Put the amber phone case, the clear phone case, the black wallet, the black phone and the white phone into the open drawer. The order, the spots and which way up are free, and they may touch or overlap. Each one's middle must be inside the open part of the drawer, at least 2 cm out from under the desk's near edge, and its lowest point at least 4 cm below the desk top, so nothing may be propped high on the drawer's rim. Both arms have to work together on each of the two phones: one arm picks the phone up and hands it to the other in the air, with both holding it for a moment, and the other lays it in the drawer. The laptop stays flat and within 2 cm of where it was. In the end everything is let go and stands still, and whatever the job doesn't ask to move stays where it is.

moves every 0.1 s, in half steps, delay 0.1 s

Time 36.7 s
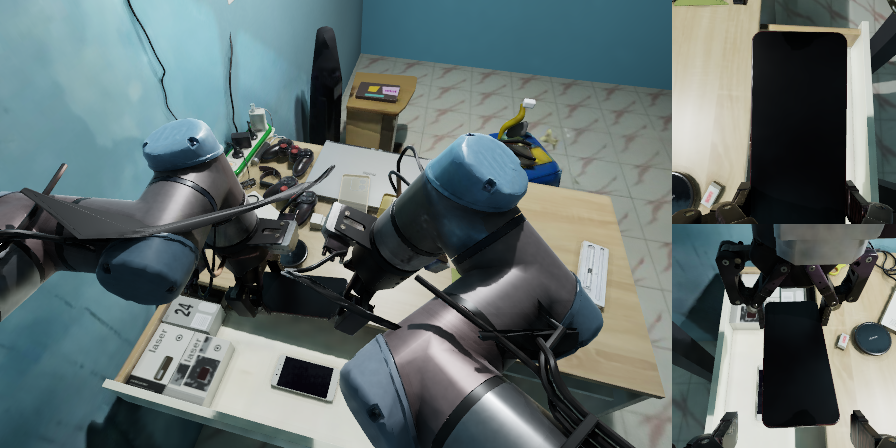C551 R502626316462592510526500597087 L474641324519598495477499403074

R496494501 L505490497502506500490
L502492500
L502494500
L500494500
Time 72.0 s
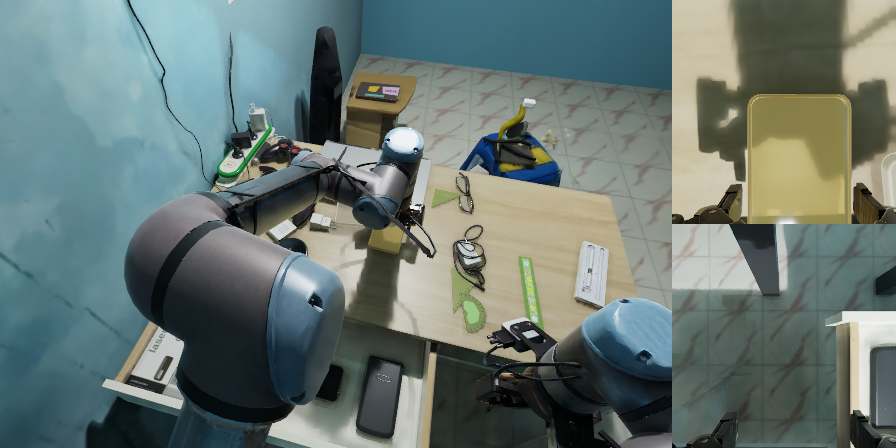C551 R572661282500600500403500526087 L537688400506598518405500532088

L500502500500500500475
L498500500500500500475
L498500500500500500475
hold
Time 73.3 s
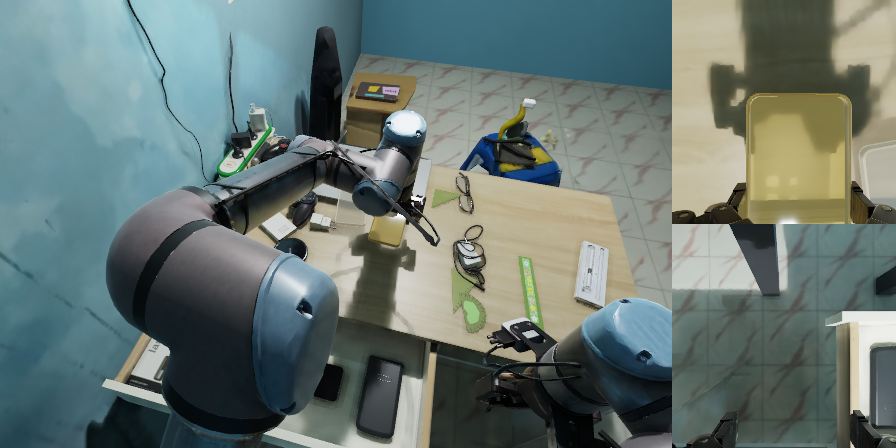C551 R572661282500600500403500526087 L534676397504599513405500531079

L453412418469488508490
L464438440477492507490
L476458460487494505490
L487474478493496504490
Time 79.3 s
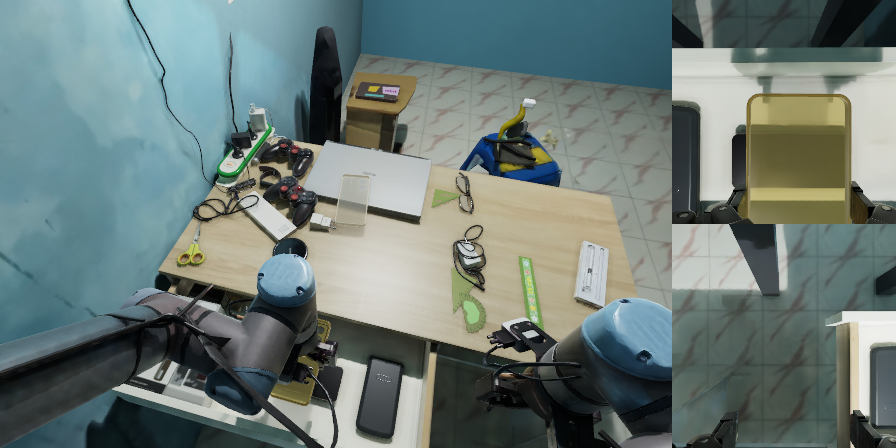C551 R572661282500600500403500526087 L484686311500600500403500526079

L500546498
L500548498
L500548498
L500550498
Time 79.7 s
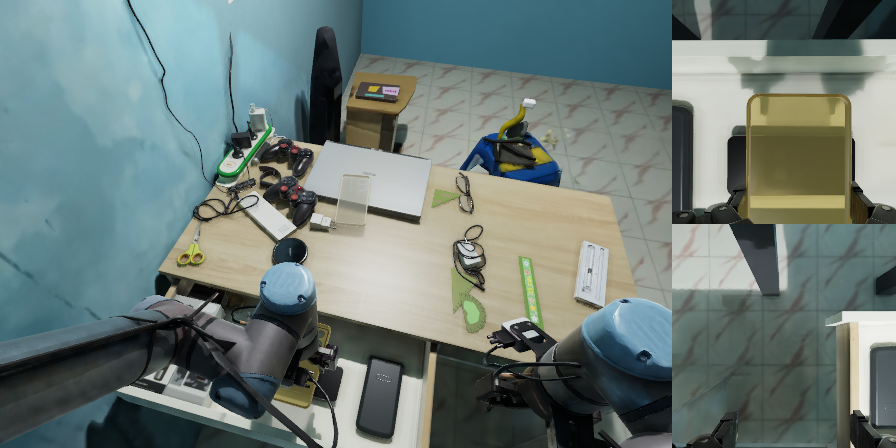C551 R572661282500600500403500526087 L484692311500600500403500526079

L500552498
L500552498
L500548498
L500548498
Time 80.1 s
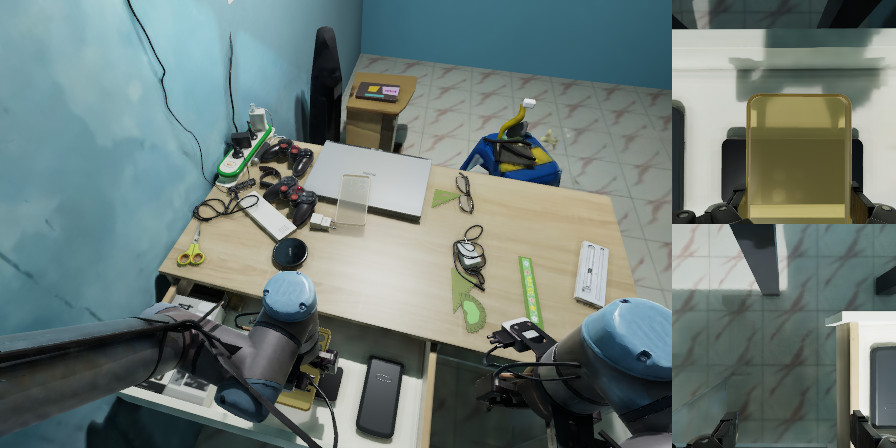C551 R572661282500600500403500526087 L484698311500600500403500526079

L498548498
L498550498
L498550498
L500552498
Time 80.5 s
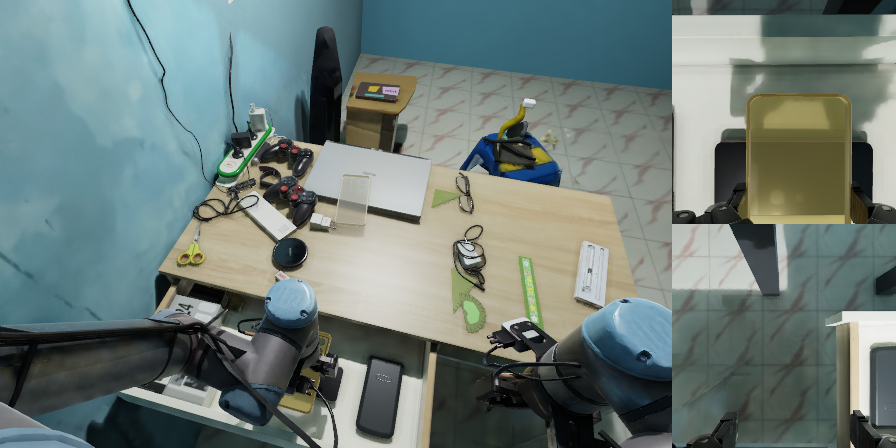C551 R572661282500600500403500526087 L484703311500600500403500526079

L500548498
L500540498
L500532498
L498522498
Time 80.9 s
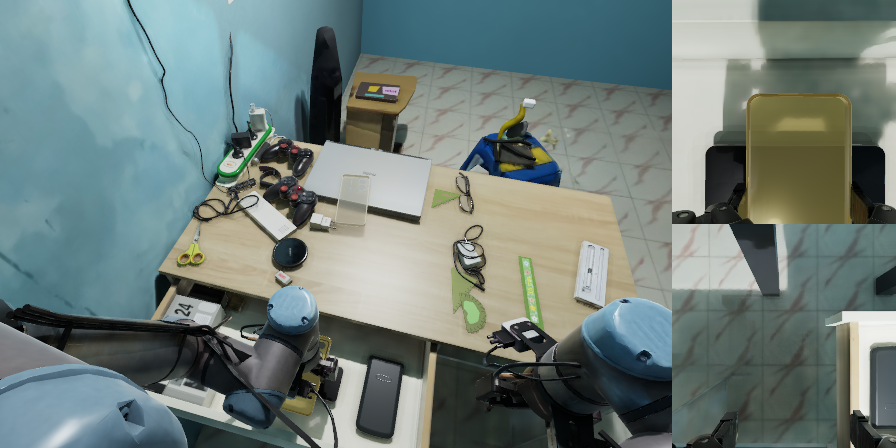C551 R572661282500600500403500526087 L484708311500600500403500526079

L498514498
L498508498500500500514
L500506498500500500509
L500504498500500500509
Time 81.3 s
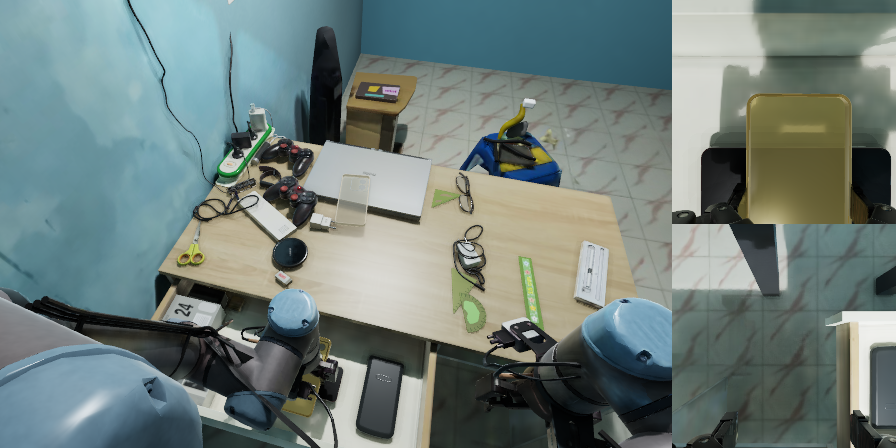C551 R572661282500600500403500526087 L484710311500600500403500526079

L500502500500500500509
L500478500500500500509
L500454500
L501412506
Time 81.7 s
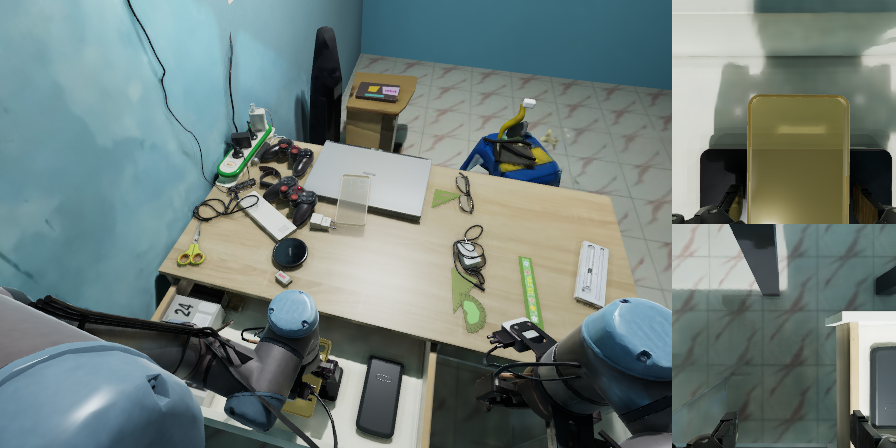C551 R572661282500600500403500526087 L484709311500600500403500526088

L503378514
L514368548500496500500
L522370579500494500500
L532378608500490500500
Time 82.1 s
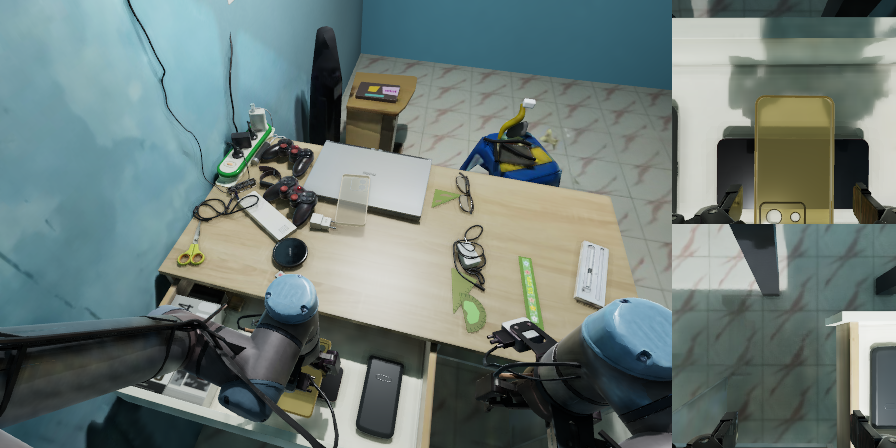C551 R572661282500600500403500526087 L484696314499600500403500525088

L536386628500488498500
L539390637500486498500
L532416608500490498500
L532418610500490500500
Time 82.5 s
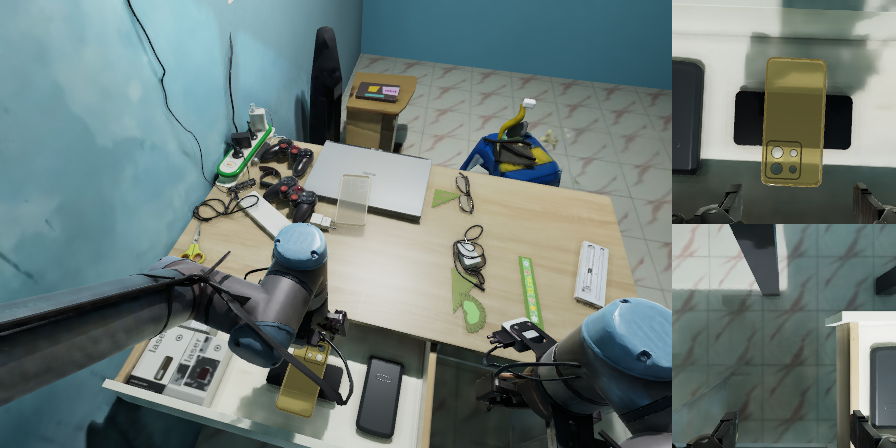C551 R572661282500600500403500526087 L489683329500600500402500521088

L532420612500490500500
L535412624500488500500
L533418616500488500500
L529424606500490500500
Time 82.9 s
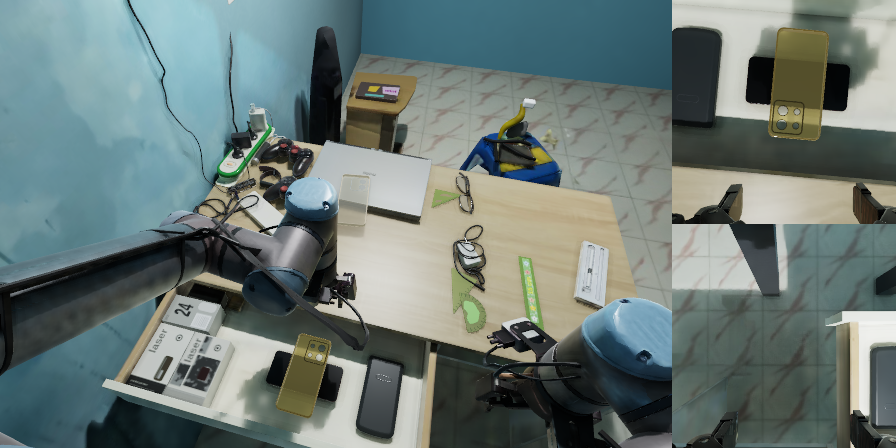C551 R572661282500600500403500526087 L493673342500600499401500516088

L521446575502492500500
L514464548
L507478527
L505488513
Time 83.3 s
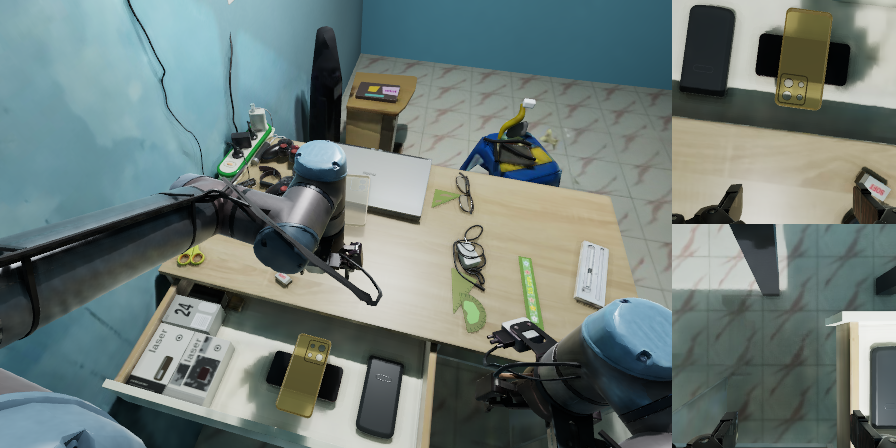C551 R572661282500600500403500526087 L495668351500600500401500513088

L502492508
L501496504
hold
hold
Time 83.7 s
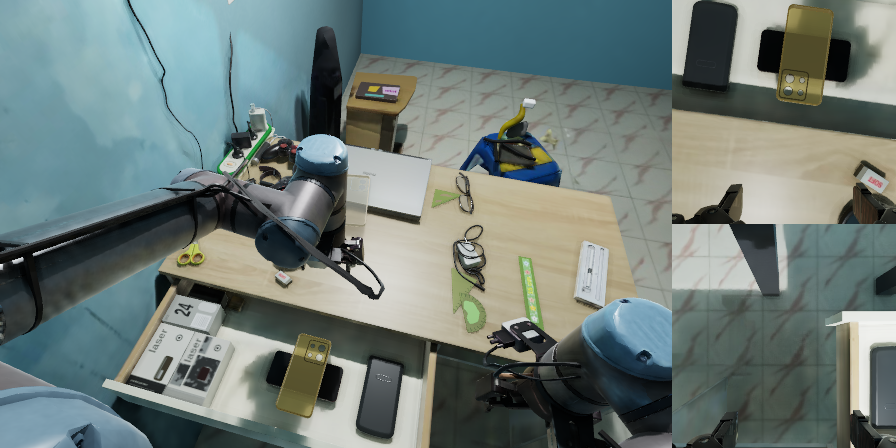C551 R572661282500600500403500526087 L495667352500600500401500513088

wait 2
L504500507
L511500536
L524500579
L539502627
L552506669
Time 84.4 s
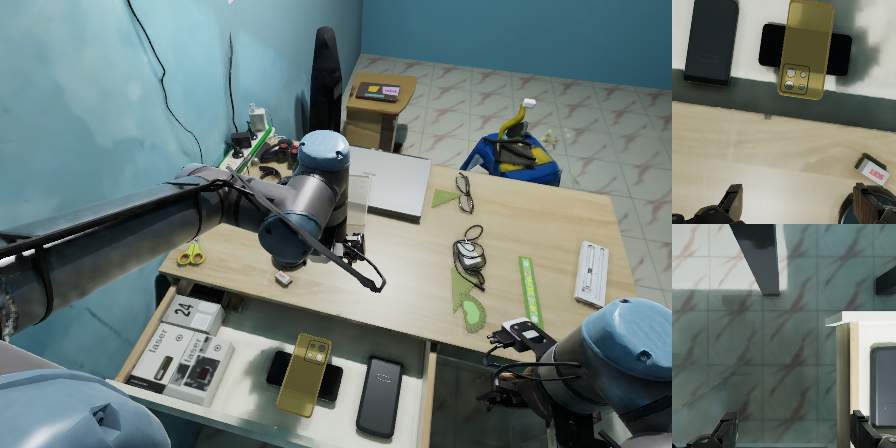C551 R572661282500600500403500526087 L497666358500600500401500513088

L560516700
L564526718
L562538720
L558548709
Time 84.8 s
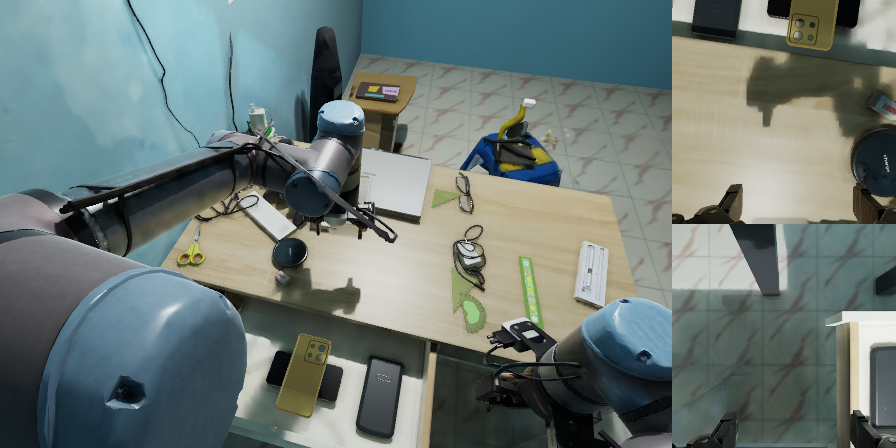C551 R572661282500600500403500526087 L504668382500600500401500513088

L551552684
L540550651
L530542610
L518530572
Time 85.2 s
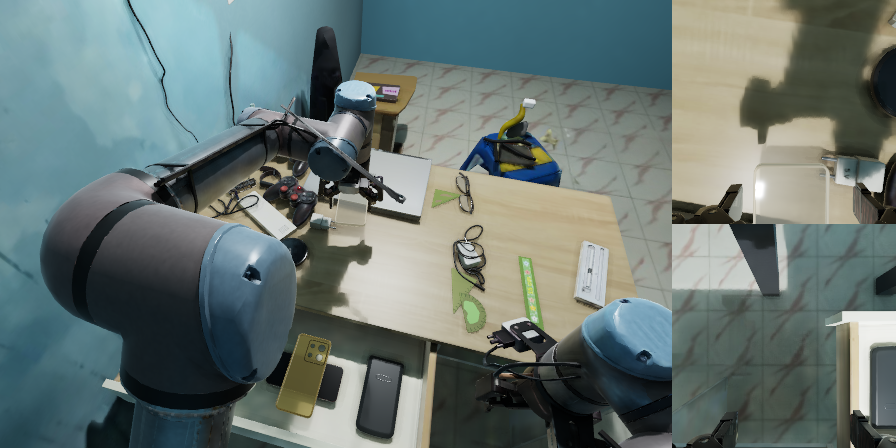C551 R572661282500600500403500526087 L510674403500600500401500513088

L510518541
L504510522
L502506510
L501504504
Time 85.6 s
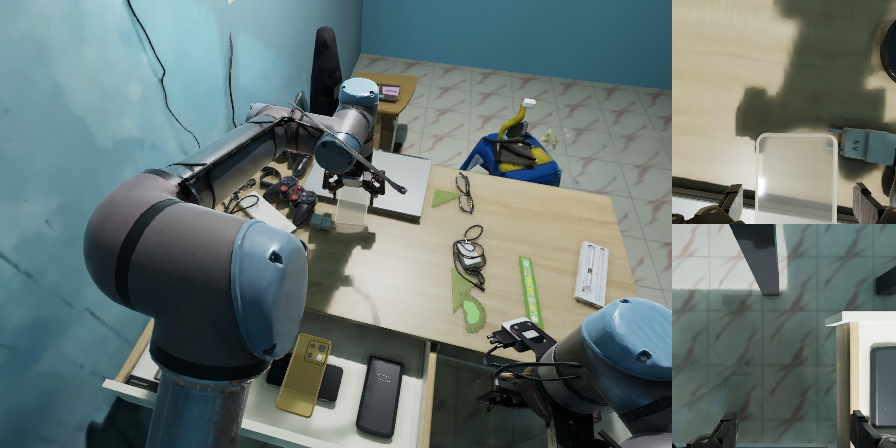C551 R572661282500600500403500526087 L511676408500600500401500513088

hold
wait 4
L500510500
L498522502
L496532503
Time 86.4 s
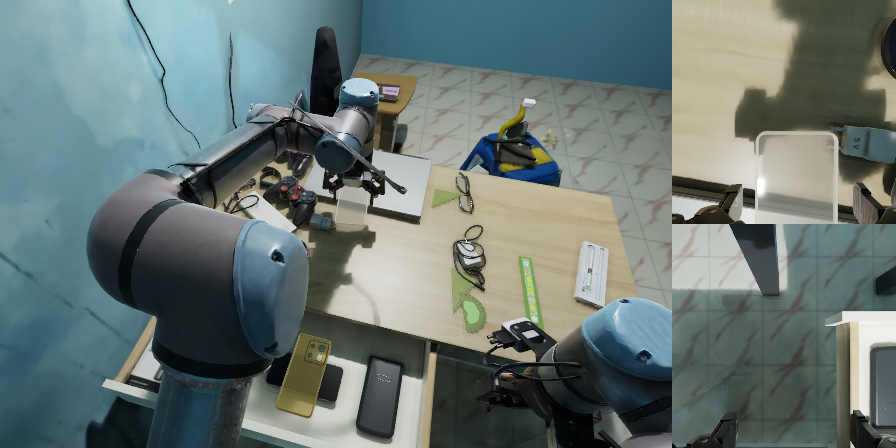C551 R572661282500600500403500526087 L512677409500600500401500513088

L496542501
L498548500
L498550498
L500540498
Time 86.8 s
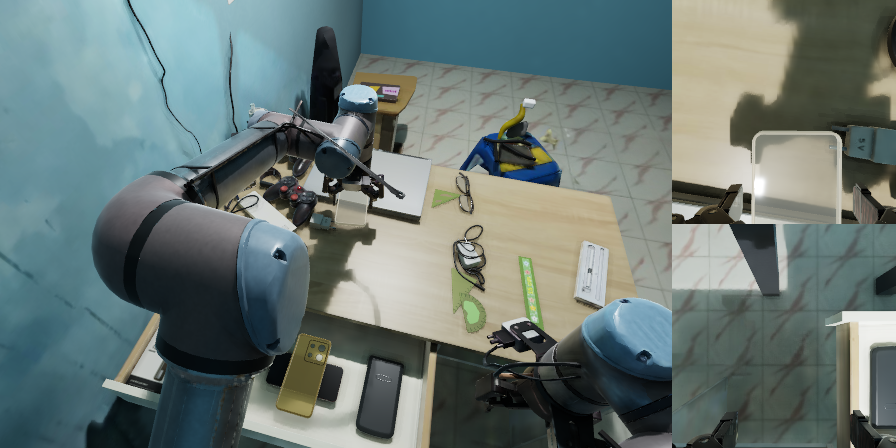C551 R572661282500600500403500526087 L511682409500600500401500513088

L500534498
L500528498
L500520498
L500514498
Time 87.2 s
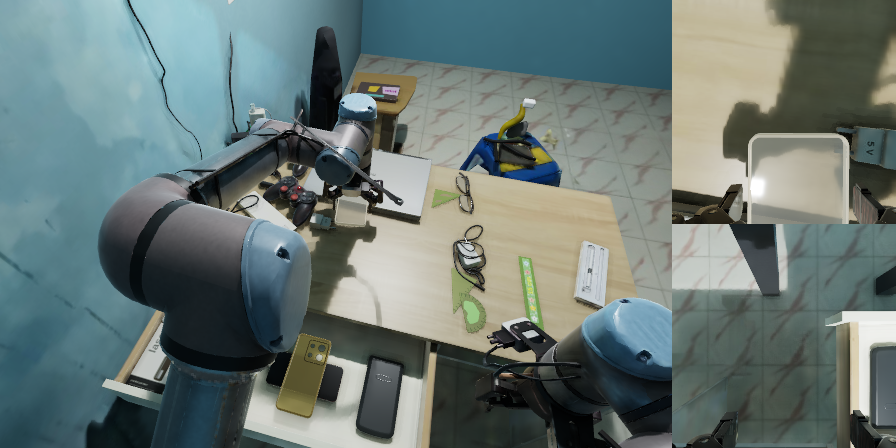C551 R572661282500600500403500526087 L511685409500600500401500513088

L500508498
L500506498
L500504500498502500477
L500502500498502500477
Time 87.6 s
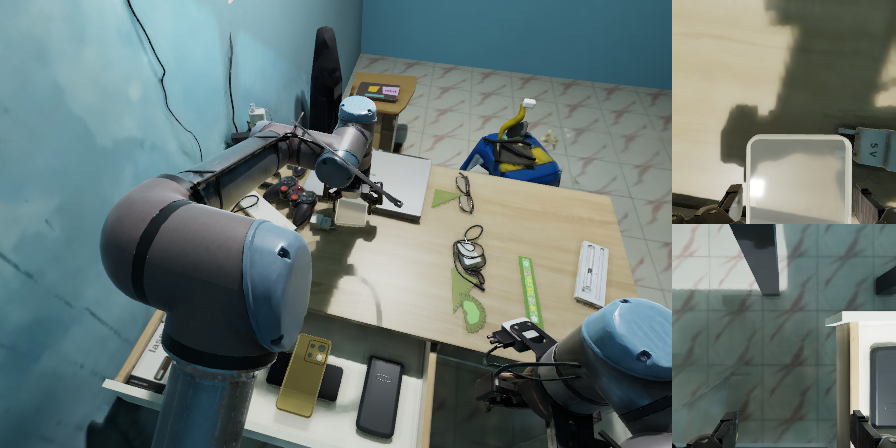C551 R572661282500600500403500526087 L511687409500600500401500513088

L500500500498502500477
hold
L500496502500500500484
L500496502502500500484
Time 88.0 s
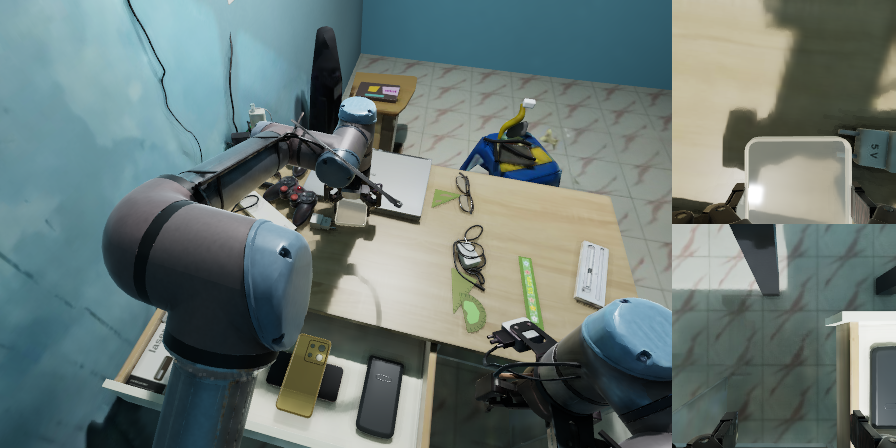C551 R572661282500600500403500526087 L511687409500600499401500514081

L500476502502500500484
L500458500
L502424487500502500490
L503392475502506500490
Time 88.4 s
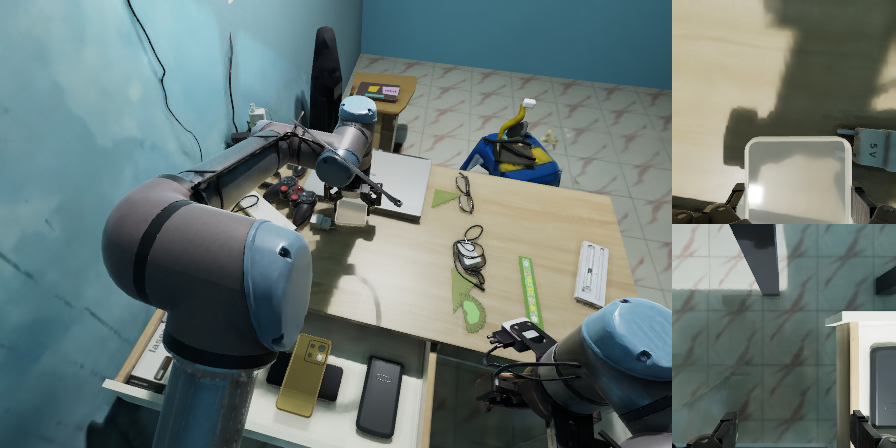C551 R572661282500600500403500526087 L511685409500600499401500514081

L505388444500512500490
L510390416500520500490
L508408407500522500490
L508424409500522500490
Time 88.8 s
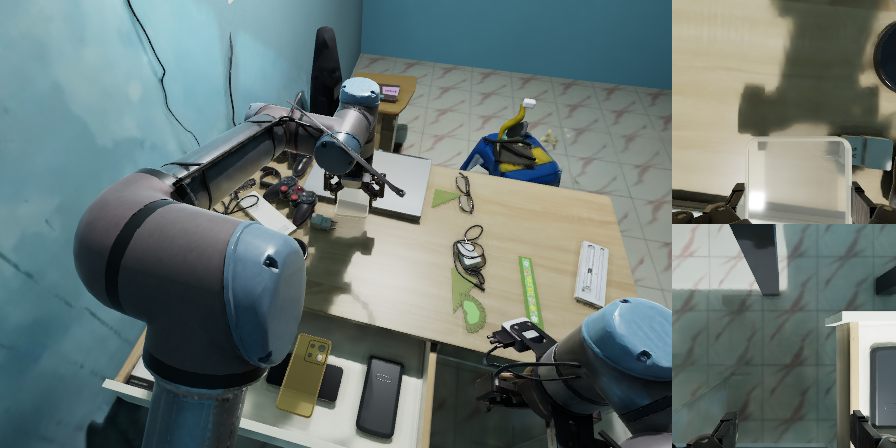C551 R572661282500600500403500526087 L512672402500600499402500519081

L507448431500516500490
L505466454500510500490
L503482473
L501490485
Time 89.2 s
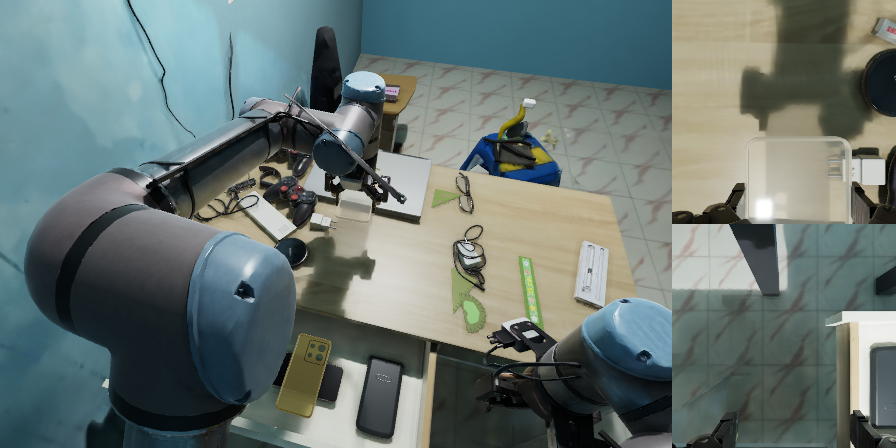C551 R572661282500600500403500526087 L512666395500600499403500526081

L500494492
L501496494
L501496496
hold
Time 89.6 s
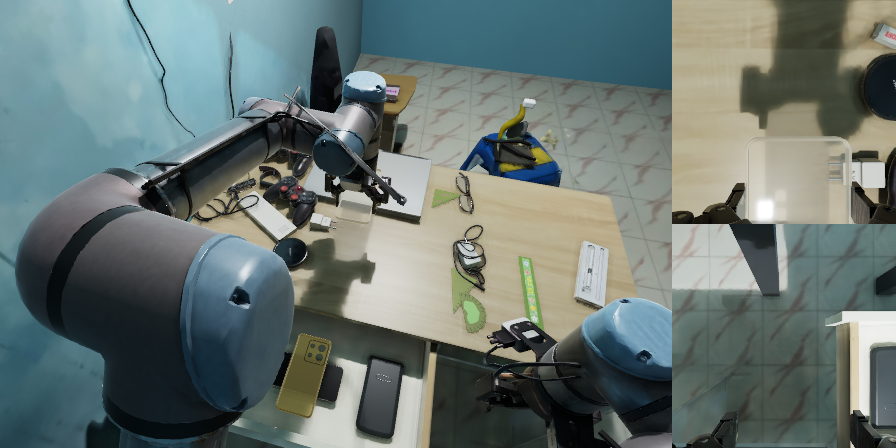C551 R572661282500600500403500526087 L512665394500600499403500526081

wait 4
L505502493
L518504466
L538510423
L558514372
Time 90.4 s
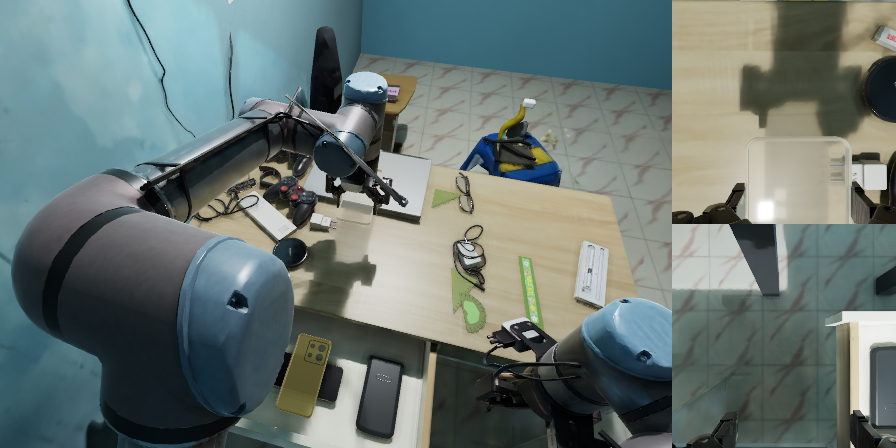C551 R572661282500600500403500526087 L514665391500600499403500526081

L574520318
L580526268
L562522308
L556528277
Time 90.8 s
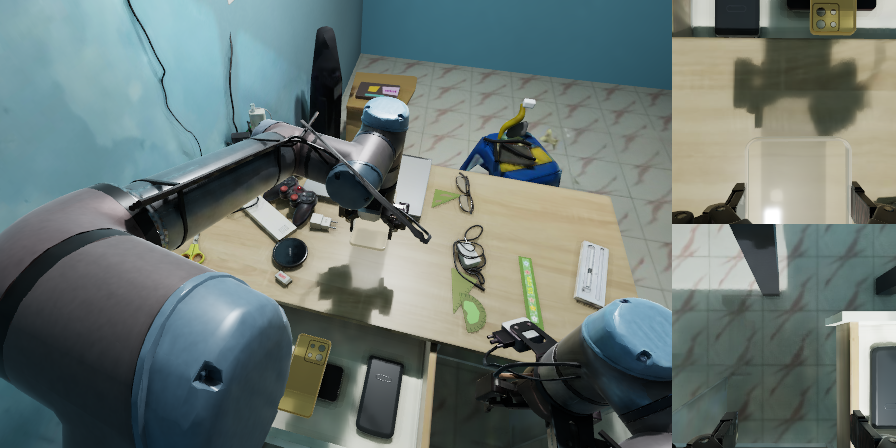C551 R572661282500600500403500526087 L523668369500600500403500526081

L544534249
L531528296
L521534265
L505540248
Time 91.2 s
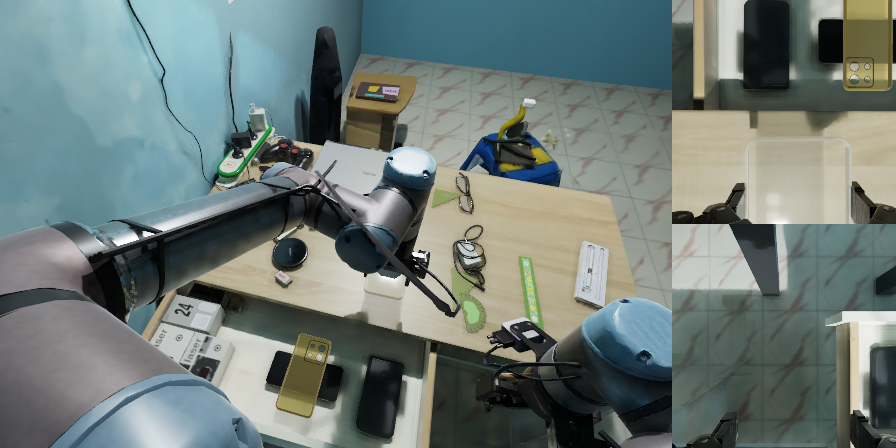C551 R572661282500600500403500526087 L528671343500600500403500526081

L498534296
L485538281
L473540281
L463542281
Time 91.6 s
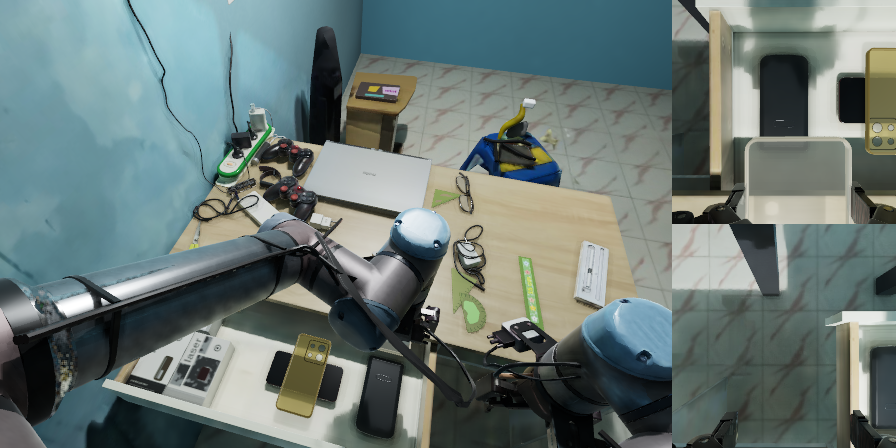C551 R572661282500600500403500526087 L527675316500600500403500526081

L459538302
L463532346
L473522397
L484514440
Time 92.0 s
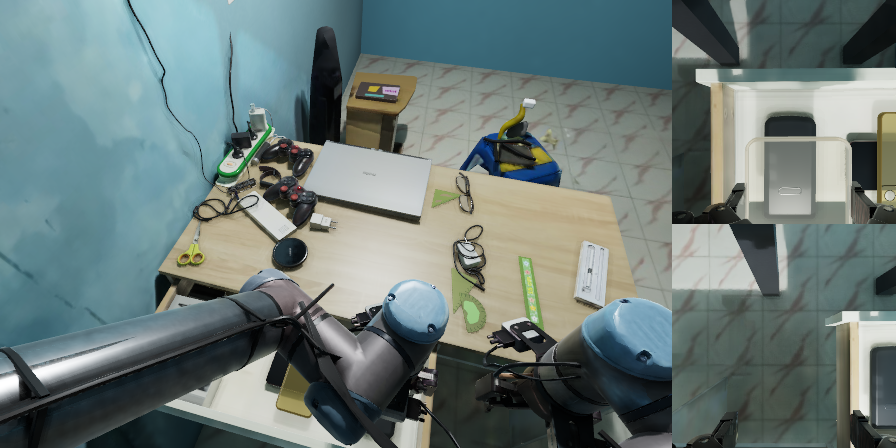C551 R572661282500600500403500526087 L523679294500600500403500526081

L492508469
L495504485
L499502494
hold
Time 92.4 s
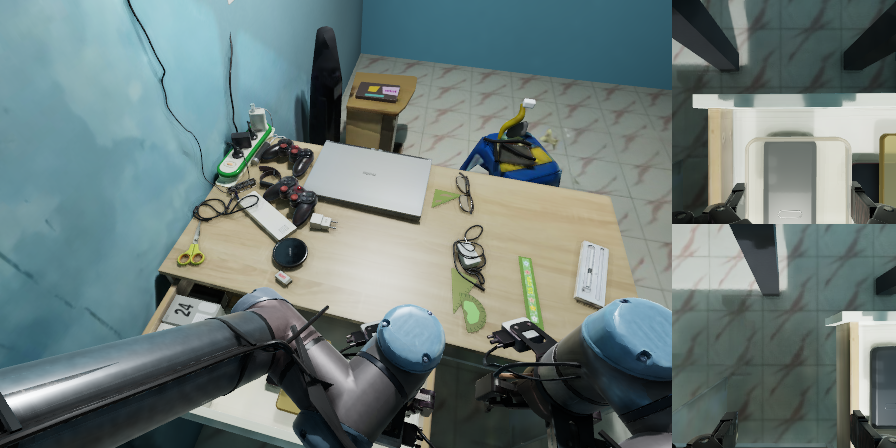C551 R572661282500600500403500526087 L522680289500600500403500526081

L501498504
L501498506
L501498506
L501498506
L501498506
hold
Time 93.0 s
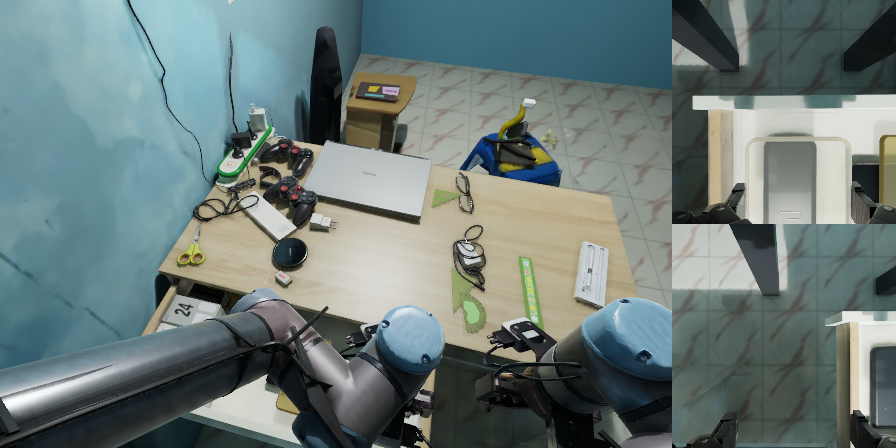C551 R572661282500600500403500526087 L522680290500600500403500526081

hold
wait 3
L500514498
L500524498
L500536498
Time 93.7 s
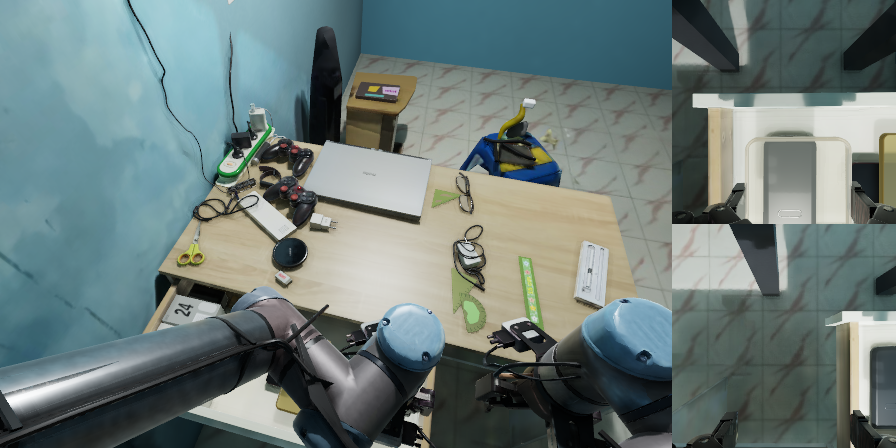C551 R572661282500600500403500526087 L522681290500600500403500526081

L500544498
L500548498
L500550498
L500542498
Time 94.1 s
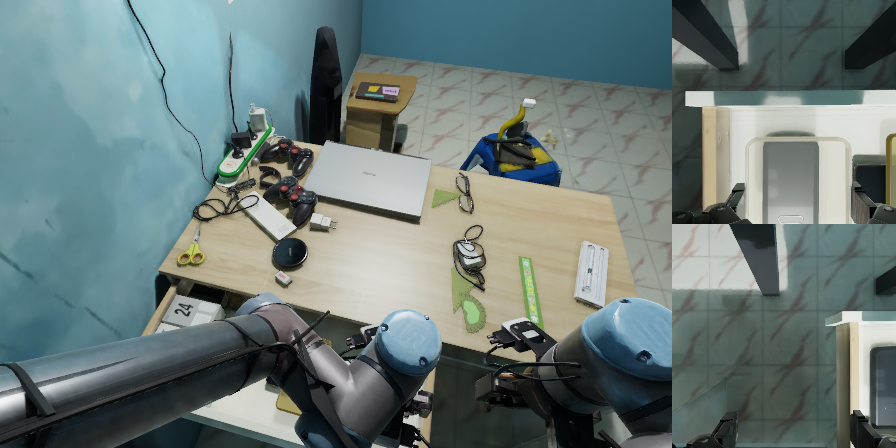C551 R572661282500600500403500526087 L522686290500600500403500526081

L499542496
L499544496
L499546496
L500548498
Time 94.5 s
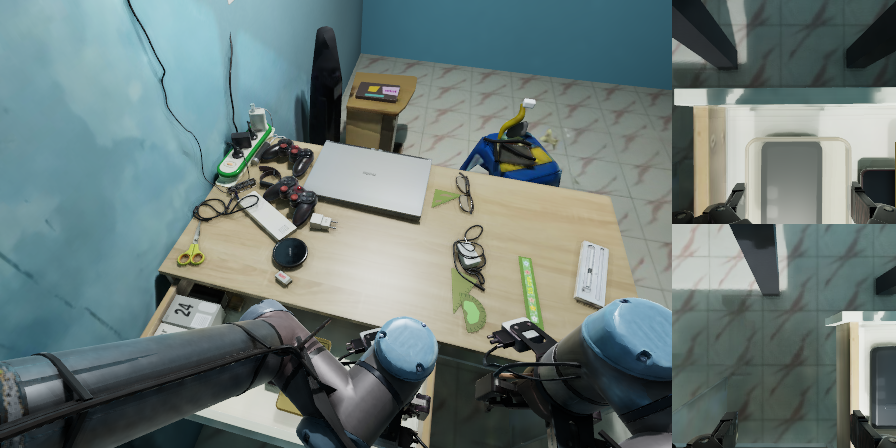C551 R572661282500600500403500526087 L522691290500600500403500526081

L498550498
L498550498
L498542498
L498542498
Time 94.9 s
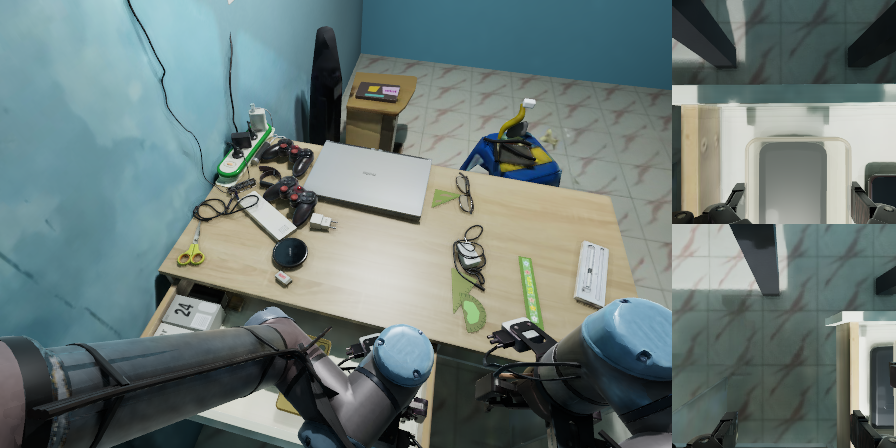C551 R572661282500600500403500526087 L522697290500600500403500526081

L500544498
L500546498
L500548498
L498550498
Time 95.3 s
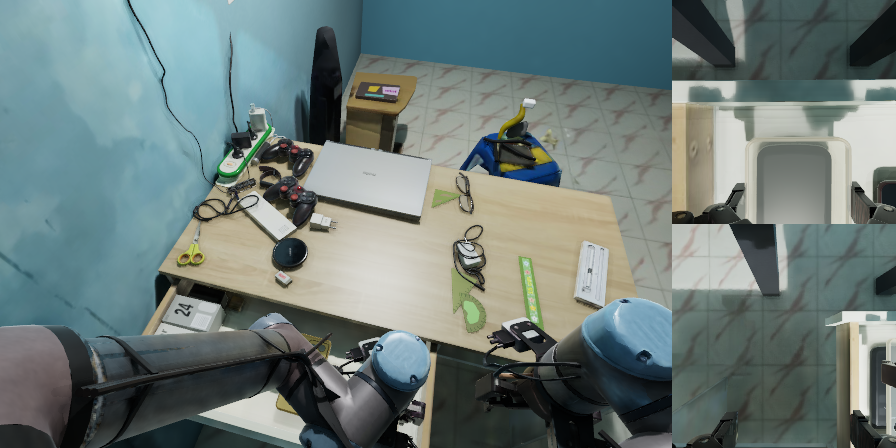C551 R572661282500600500403500526087 L522702290500600500403500526081

L498550498
L498542498
L498534498
L498526498
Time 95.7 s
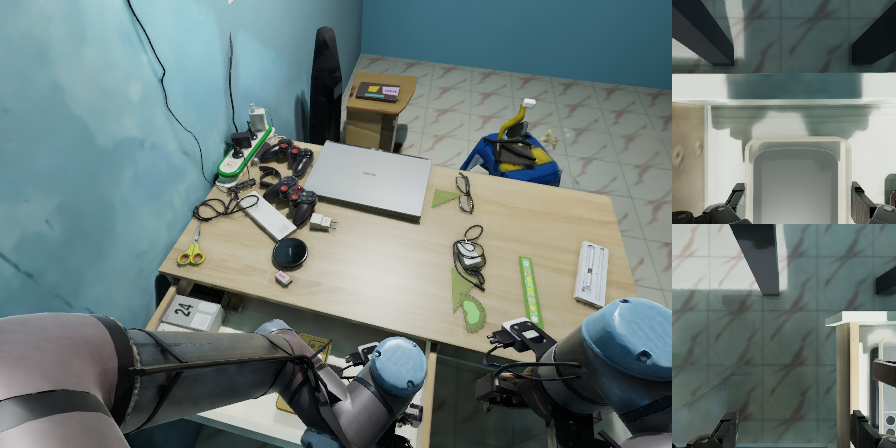C551 R572661282500600500403500526087 L522708290500600500403500526081

L500518498
L500512498
L500506498500500500514
L500504498500500500508
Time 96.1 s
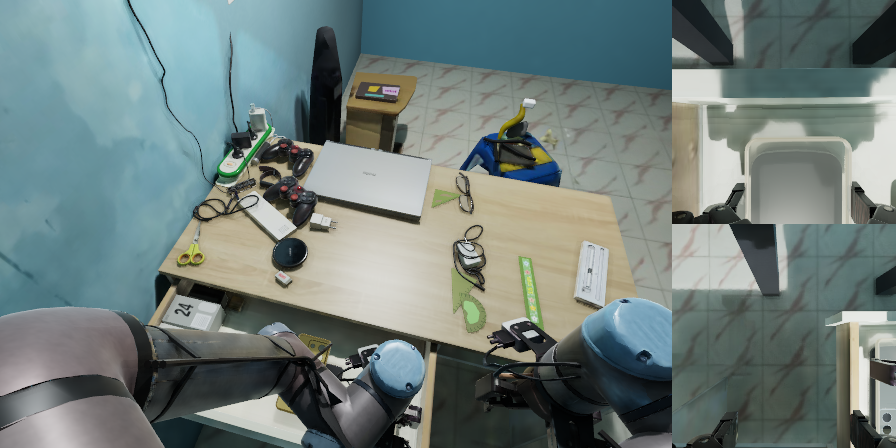C551 R572661282500600500403500526087 L522710290500600500403500526081

L498500498500500500508
L498500498500500500508
L498476498500500500508
L500452498
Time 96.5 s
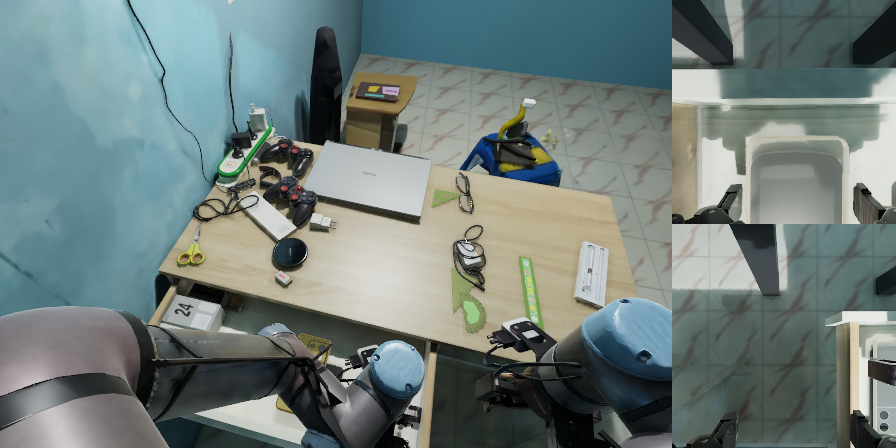C551 R572661282500600500403500526087 L522710290500600500403500526088

L494412501
L489380504
L458370516
L426370529
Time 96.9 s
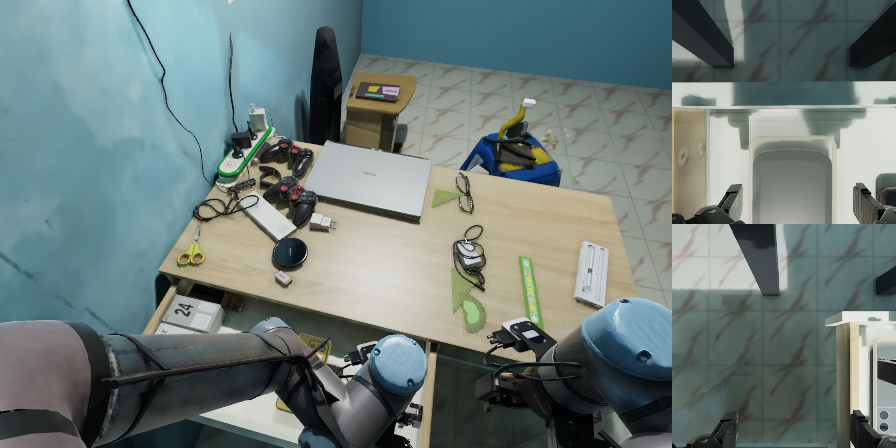C551 R572661282500600500403500526087 L521699290500600499403500526088

L398380539
L376390543
L364394545
L360398546
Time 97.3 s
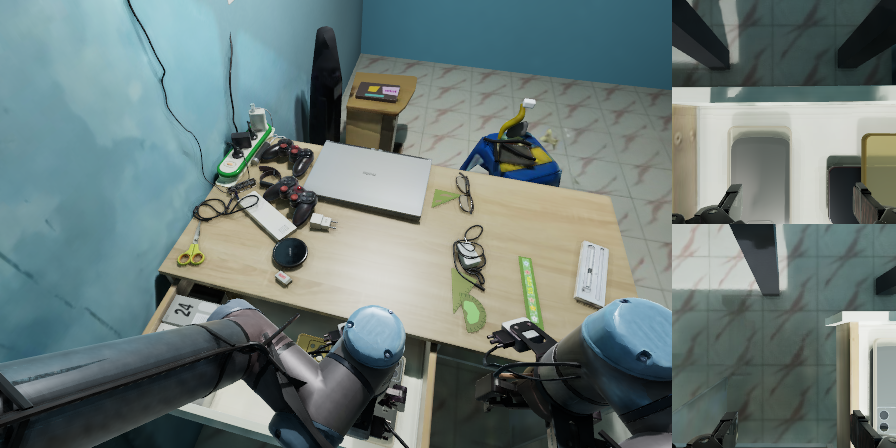C551 R572661282500600500403500526087 L508685295500600499403500526088

L358400547
L358402547
L373412539
L391424534
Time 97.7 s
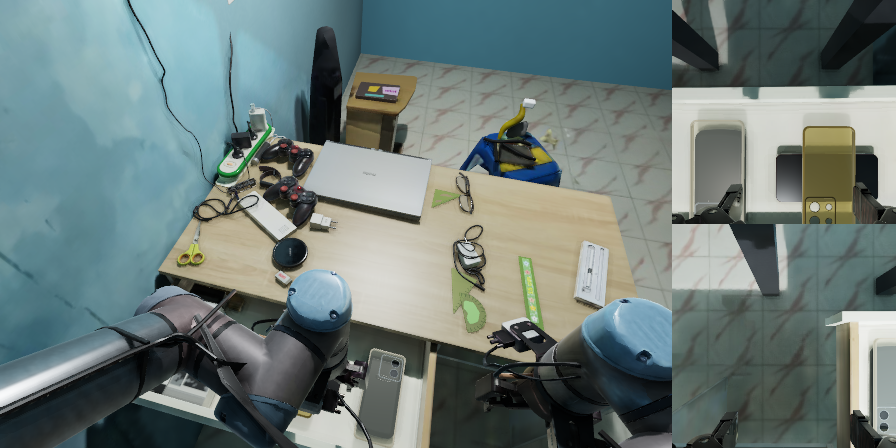C551 R572661282500600500403500526087 L492673301500600500403500526088

L423446523
L450466514
L473480507
L487490505
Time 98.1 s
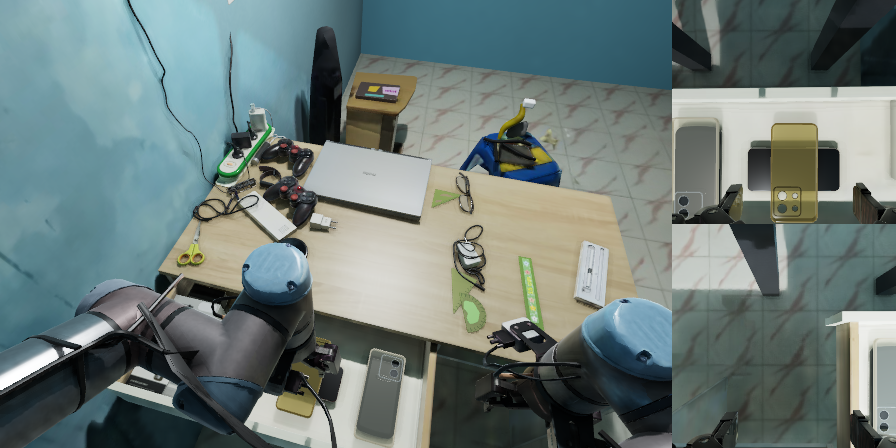C551 R572661282500600500403500526087 L483667303500600500403500526088

L492494502
L496496501
hold
hold
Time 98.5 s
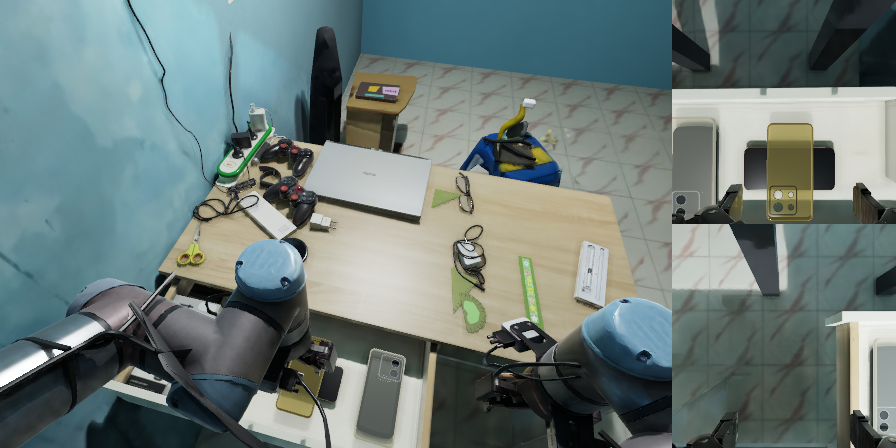C551 R572661282500600500403500526087 L482667304500600500403500526088

hold
hold
hold
hold
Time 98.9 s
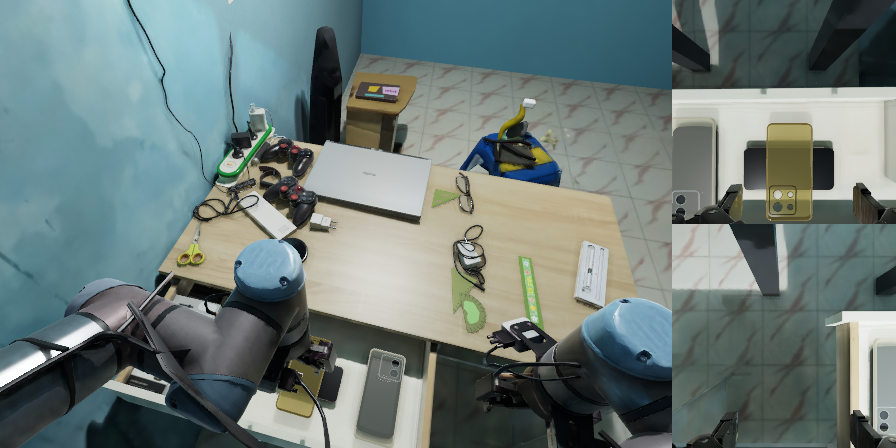C551 R572661282500600500403500526087 L482666304500600500403500526088

hold
hold
hold
hold
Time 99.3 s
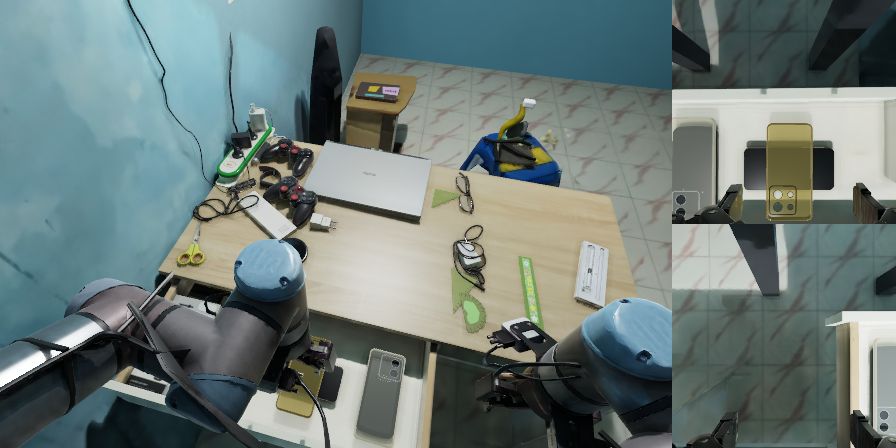C551 R572661282500600500403500526087 L482666303500600500403500526088

hold
hold
hold
hold
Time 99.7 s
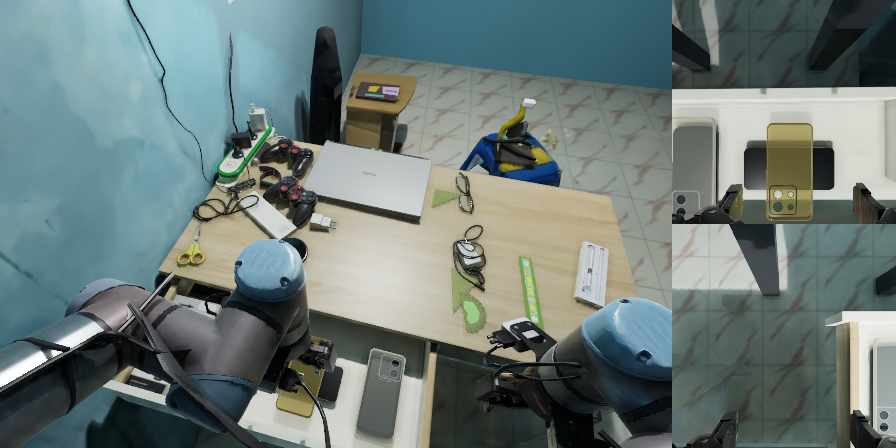C551 R572661282500600500403500526087 L482667303500600500403500526088

done
